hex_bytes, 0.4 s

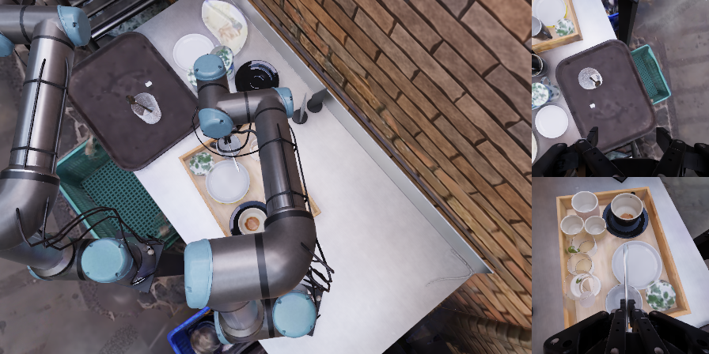R -117 1148 382, 5 97 -25, -93 -5 -35, 7. L -541 975 578, 0 100 0, -96 0 -27, 87. Camera 1291, 0 97 22, 100 0 0

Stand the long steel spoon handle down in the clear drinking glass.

7FB7FF80C800800800FF0800800800800800800002
